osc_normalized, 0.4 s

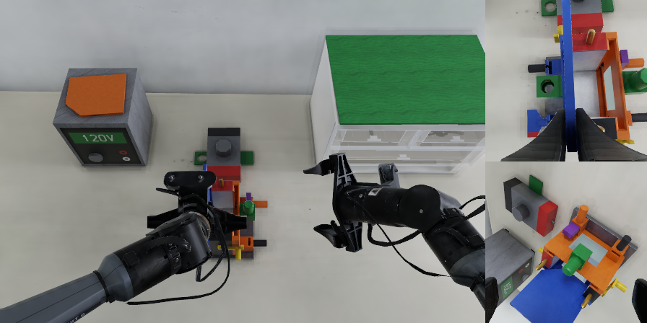R 304 -129 222, 41 52 -75, -79 -20 -58, 99. L 283 81 194, 53 0 -85, 0 -100 0, 6. Camera 4 4 865, 51 0 -86, 1 -100 0

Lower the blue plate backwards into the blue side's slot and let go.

[0.000, 0.000, 0.000, 0.000, 0.000, 0.000, -0.99, 0.014, 0.011, -0.067, -0.002, -0.003, 0.015, 1.00]
